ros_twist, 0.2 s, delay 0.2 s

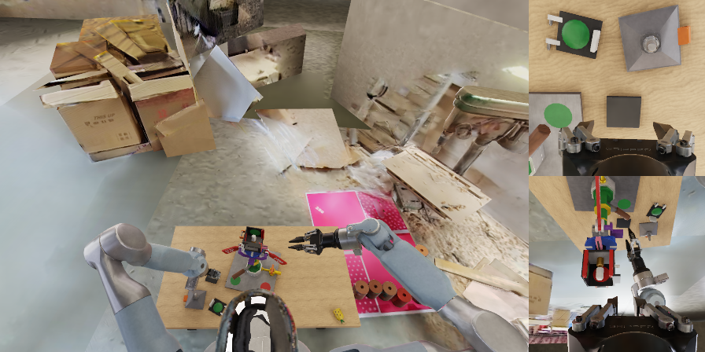R 416 -126 780, 16 85 -50, -98 19 2, 22. L 449 224 423, 25 -7 -97, 26 97 -1, 82. Camera -59 1 1676, 68 -3 -74, -1 -100 2

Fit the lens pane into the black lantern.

right_twist: {linear: {x: 0.000, y: 0.000, z: 0.000}, angular: {x: 0.00, y: 0.00, z: 0.00}}
right_gripper: {position: 0.022}
left_twist: {linear: {x: 0.018, y: -0.004, z: -0.046}, angular: {x: -0.04, y: -0.04, z: -0.02}}
left_gripper: {position: 0.082}
